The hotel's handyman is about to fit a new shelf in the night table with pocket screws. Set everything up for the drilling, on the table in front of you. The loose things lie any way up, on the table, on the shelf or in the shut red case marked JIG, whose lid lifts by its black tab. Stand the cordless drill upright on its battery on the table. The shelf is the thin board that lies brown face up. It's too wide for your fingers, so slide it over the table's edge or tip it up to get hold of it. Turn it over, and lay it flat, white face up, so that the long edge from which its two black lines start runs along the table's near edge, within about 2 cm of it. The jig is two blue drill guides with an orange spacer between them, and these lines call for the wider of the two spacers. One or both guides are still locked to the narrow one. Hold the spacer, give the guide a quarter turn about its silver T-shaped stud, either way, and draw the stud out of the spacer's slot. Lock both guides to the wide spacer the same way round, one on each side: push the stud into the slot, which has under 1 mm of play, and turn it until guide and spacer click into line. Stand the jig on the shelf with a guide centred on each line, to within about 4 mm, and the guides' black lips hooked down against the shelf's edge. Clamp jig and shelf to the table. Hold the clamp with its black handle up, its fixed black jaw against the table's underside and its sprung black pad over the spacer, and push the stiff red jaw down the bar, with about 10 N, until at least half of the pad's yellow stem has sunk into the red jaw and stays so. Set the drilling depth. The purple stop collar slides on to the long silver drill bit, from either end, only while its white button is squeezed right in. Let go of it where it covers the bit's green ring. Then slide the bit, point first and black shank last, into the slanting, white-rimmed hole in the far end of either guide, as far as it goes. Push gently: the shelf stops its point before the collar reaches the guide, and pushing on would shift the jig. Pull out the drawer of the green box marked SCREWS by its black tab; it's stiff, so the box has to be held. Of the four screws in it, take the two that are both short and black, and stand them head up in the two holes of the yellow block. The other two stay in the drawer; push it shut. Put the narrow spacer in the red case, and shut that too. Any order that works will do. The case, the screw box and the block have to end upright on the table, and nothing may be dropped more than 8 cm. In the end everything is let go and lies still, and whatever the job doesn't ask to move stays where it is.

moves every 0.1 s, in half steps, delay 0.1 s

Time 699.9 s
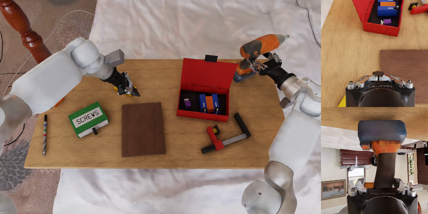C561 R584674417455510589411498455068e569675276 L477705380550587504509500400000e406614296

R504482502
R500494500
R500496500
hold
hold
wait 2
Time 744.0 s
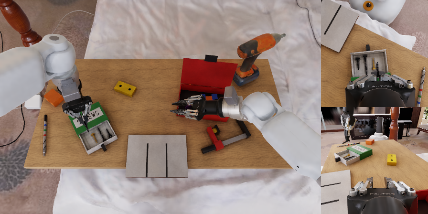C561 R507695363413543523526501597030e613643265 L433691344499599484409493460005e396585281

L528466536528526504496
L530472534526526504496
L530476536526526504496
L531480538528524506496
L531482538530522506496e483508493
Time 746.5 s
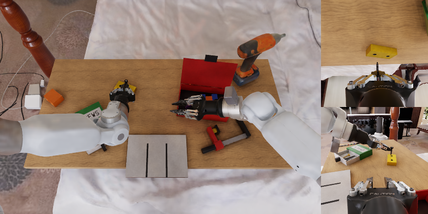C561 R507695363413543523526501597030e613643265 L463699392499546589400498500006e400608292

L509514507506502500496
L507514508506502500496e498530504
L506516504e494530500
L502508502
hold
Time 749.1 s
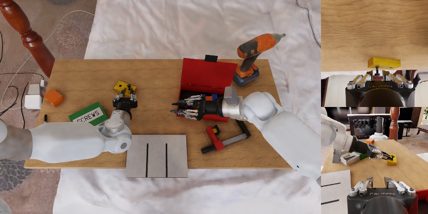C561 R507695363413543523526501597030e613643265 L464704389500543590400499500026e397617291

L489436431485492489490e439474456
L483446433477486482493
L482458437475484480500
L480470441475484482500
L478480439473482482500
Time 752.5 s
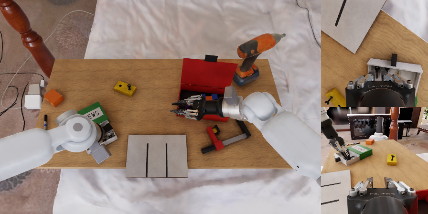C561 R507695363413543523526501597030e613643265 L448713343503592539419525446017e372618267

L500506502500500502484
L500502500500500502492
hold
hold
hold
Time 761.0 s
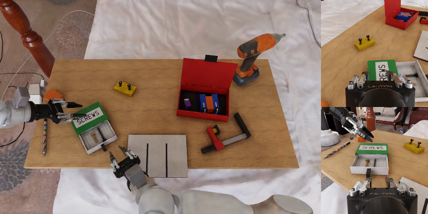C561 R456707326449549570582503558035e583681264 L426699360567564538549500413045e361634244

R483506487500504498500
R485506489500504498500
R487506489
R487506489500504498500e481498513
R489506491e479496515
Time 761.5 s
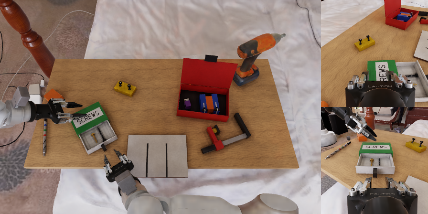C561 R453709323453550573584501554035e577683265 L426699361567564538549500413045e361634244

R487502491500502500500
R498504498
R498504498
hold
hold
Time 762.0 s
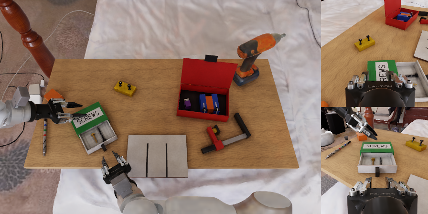C561 R451709323453550573585501553035e574683267 L426699361567564538549500413045e361634244

hold
R491504511 L502526498
R482508523 L502552498
R480508531 L502550494
R480506535 L500528496
R486504527 L498512500
R493504518 L500514500
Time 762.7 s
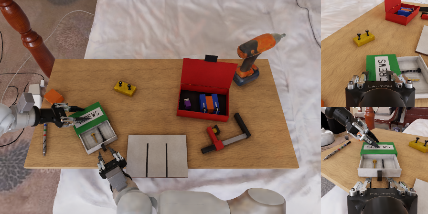C561 R446711328453550573585501553035e571682269 L426706360567564538549501413045e361635245

R499502510500502500465 L500514498
R500500506500502500465e497492510 L500512496
R500498504500502500477e499492510 L500512496
R498498502500500500490 L500512496
R498498502500500500490 L500512496
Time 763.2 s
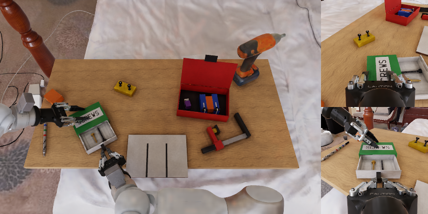C561 R446712330454550573585501552012e569681270 L426706361567563538549501413045e362636245

R500498502500500500490 L500512496
R497498508 L500512496
R491498515 L500512496
R482498529 L500512496
R475498542 L500512496
R471498546 L500512496
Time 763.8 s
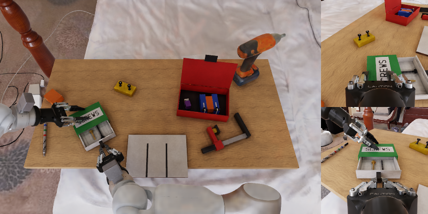C561 R443711335454550573585501552012e566680272 L426706361567563538549501413045e362636245

R471498546 L500512496
R471498546 L500512496
R471498546 L500512496
R480498533 L500512496
R487498521 L500512494
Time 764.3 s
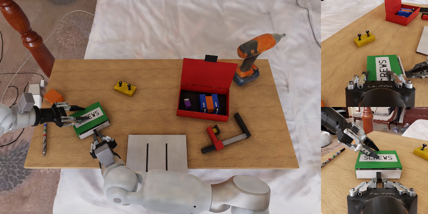C561 R436711346454550573585501552012e560678276 L426706361567563538549501413045e362636245

R493498509e495488512 L500512494
R496498504e499488510 L499512492
R498498502502500500519 L499512492
R500498502502500500519 L501512492
R500498500500500500516 L501512492
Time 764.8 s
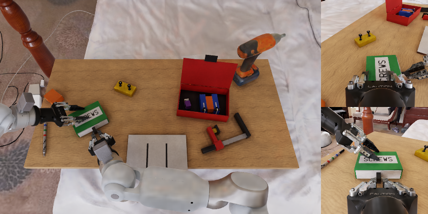C561 R435711347454550573585501552026e558676278 L426706361567563539550501413045e362636245

R500500500500500500505 L501512492
L501512492
L501512492
L501512492
R516474475 L497486490
R533446452 L493460488
R552428468502490498540 L489438493
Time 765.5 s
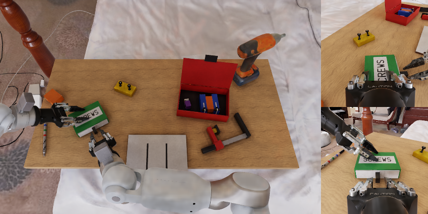C561 R439706343455550574585500552030e563674278 L426705359567565537549499413045e361635244

R566424496502482494540 L490424503
R576432523504486494540 L494450504
R562442522506486496522e584416522 L498476504
R559458520504486494510e580408521 L498492502
R541470517504490494500 L498492502
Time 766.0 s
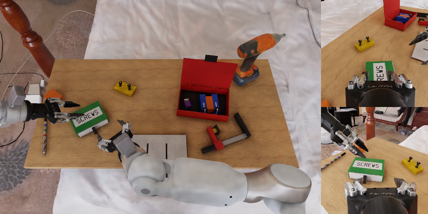C561 R454692345447552567577495564082e582660280 L425696359567565537549500413045e360633242

R543480515502490494500 L498492502
R553480514499486492500 L498492502
R572474527501486490500e572408493 L498494502
R545478519502490494500e546416501 L500494502
R550484521499490492500 L500496500
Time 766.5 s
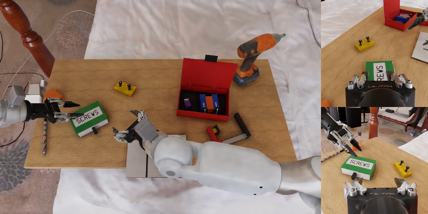C561 R466686349443554562569490572082e597644280 L424696359567564538549500413045e360633242

R557490516495484490500
R579482535499488488500
R552488525499494492500e529432488
R550494523497492492500e523426490
R562496522495484488500
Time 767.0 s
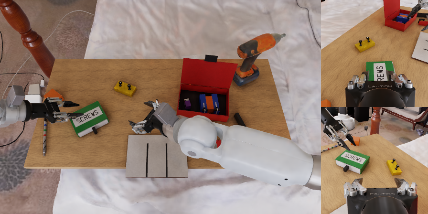C561 R477684351439561551557489581082e606628276 L424695359567564538549500413045e360633242

R583492537495486484500
R554494526497494490500
R552496527497494490500e506444494
R561504520491486485500e502430494
R581494539495486480500
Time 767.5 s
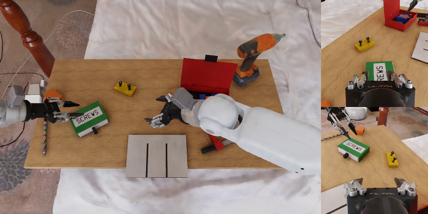C561 R492684357441570539545488589082e609615274 L424695359567564538549500413045e360633242

R581498537493488480500
R578506533491488479500
R566504530493488480500e475442510
R564506530493490478500e467440514
R572510529490488475500
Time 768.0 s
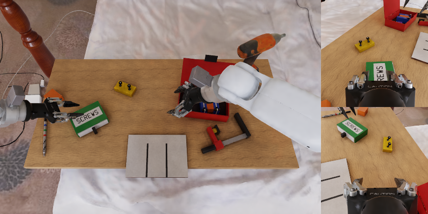C561 R509685362451583526530489595082e605602275 L424695359567564538549500413045e360633242

R560508528493490480500
R558510530493492480500
R564518526490488475500
R552512525495490480500e455472521
R554514526495492480500e455478521
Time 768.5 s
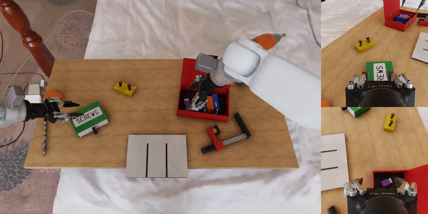C561 R524689368465593514517492598082e594595281 L424695359567564538549500413045e360633242

R566524524492488474500
R550518523495492478500
R548526521495492480500
R551532519493490478500
R551534519493492478500
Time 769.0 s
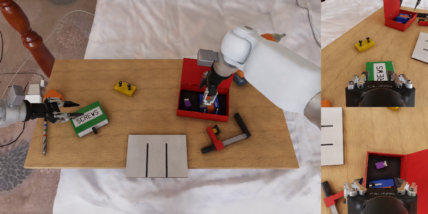C561 R537695372484599505506496600082e584593286 L424695359567564538549500413045e360633242

R527518512497496488500
R521516511497496492500
R525518508497494490500
R523520508497496488500
R518516507497498490500
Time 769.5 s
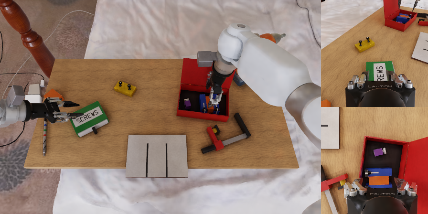C561 R544700375494600501500499600082e577596290 L424695359567564538549500413045e360633242

R514514505498498494500
R514512503498498494500
R514510505500498494500
R510510505500496494500
R512512503498496494500
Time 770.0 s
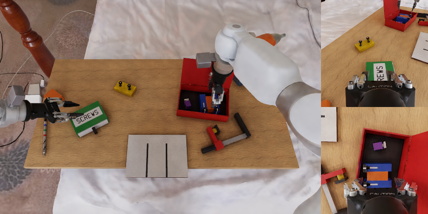C561 R547702376499600500498500600082e573598292 L424695359567564538549500413045e360633242

R508510501
R506504502
hold
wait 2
R494514496502502498500
R485528491502502496500
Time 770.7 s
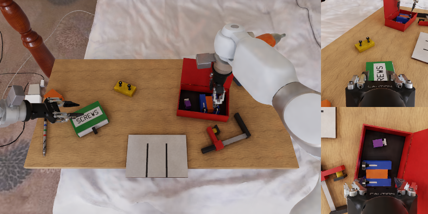C561 R548704377501600500498500600082e572599293 L424695359567564538549500413045e360633242

R487534487
R495534492
R502526498
R500520498
R500510502500500500466
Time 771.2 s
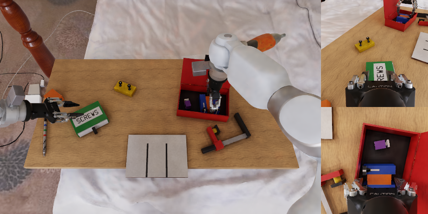C561 R546711375503600500498500600082e572601293 L424695359567564538549500413045e360633242

R500504500500500500466
R500500500500500500476
R500500500500500500490
R500500500500500500490
R500500500500500500490
R500476500 L523486490495494492507
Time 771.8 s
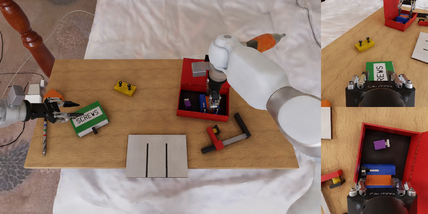C561 R546711375503600500498500600060e572601293 L424695359567564538549500413045e360632241

R500450500 L549470479491490487507
R500434504 L560468470491490485505
R500456504e512488493 L543480477495496490500
R486466497506498504490e531484486 L540482475493496490500
R469466488511496511490 L551472477491490487500
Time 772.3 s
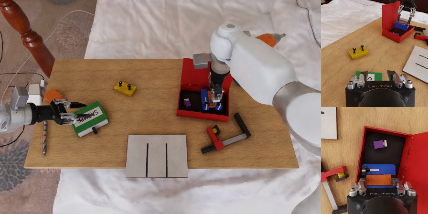C561 R546701375503600501497499600060e574596291 L435688354571558540556488418052e359631238

R463456486513496513490 L560468470493490484500
R475470490509498509490 L541482477495494490500
R469482486511494509490 L538484475493494492500
R461484483515494513490 L550472475491490487500
R452478477517494517490 L562468468491492485500
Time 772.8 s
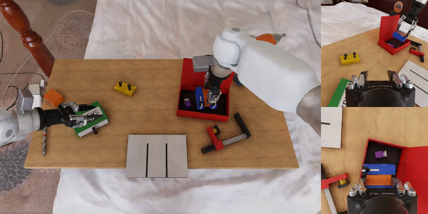C561 R539694373493599513494486599060e584591285 L448680349574552543561476425052e358629234

R467484482511494511490 L541482477495496490500
R467486480511494511490 L541482477495494490500
R459480485517494515490 L549474477491490487500
R454478477517494517490 L562468468491492485500
R467484482511496511490 L541480477495496490500
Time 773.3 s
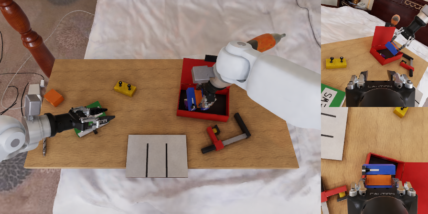C561 R529690369480594526492472596060e595590278 L460673343576546546563463432052e357628231

R467484482511494511490 L543482477495494492500
R459480487517494515490 L551474479491490489500
R454478479519492517490 L566468469491492485500
R469486482511494509490 L543480481495496490500
R467486482511494511490 L550498499500500496500
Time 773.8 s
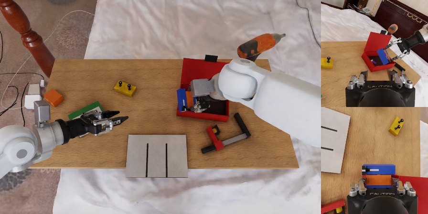C561 R521686364470588536490460591060e603592272 L471667338577541549564453439052e358629233

R457478485517494515490 L560506522498498496500
R454480477517494517490 L576508521
R469488482511494509490 L545506515
R461484481515494513490 L516500505
R442470478525492520490
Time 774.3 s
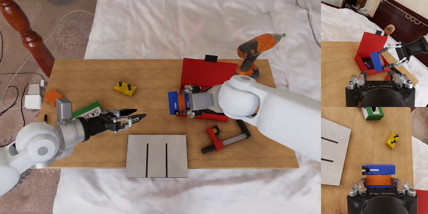C561 R512681362458578547492445583060e609595269 L483668342577540549563452440052e360634242

R458484475515492515490
R460486475513492513490
R457476485519494517490
R454480477517492517490
R475488486509496509490
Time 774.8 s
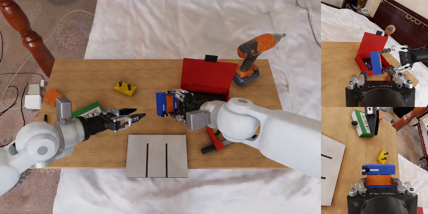C561 R502677357446564555495433574060e613600266 L482668342577540549563452440052e360634242

R481488489509498507490
R478484493511496509490e510522495
R477490488509496507490e510524497
R482488493507498508490
R483488493506498506490
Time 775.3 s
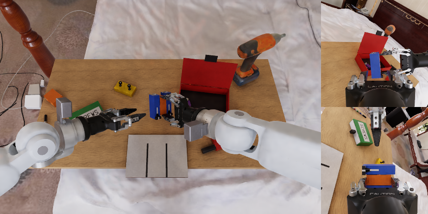C561 R496675354440556558498427568060e615604265 L482668342577540549563452440052e360634242

R488488495506498506490
R485488493506498506490
R486488495506498506490
R490490497504498504490
R496492498
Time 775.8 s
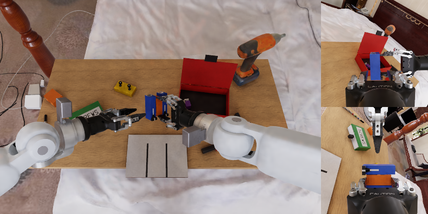C561 R493674353437551559499424565060e616606265 L483668342577540549563452440052e360634242

R498492500
R498492502
R498492502
R498492502
R498496502
hold
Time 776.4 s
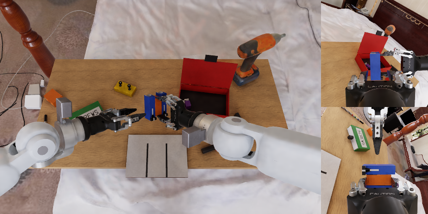C561 R493673353437550559500424564060e616606265 L483668342577540549563452440052e361635243

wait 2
L513510515500502496500
L526518532499504492500
L530524532
L530522526
L525514514
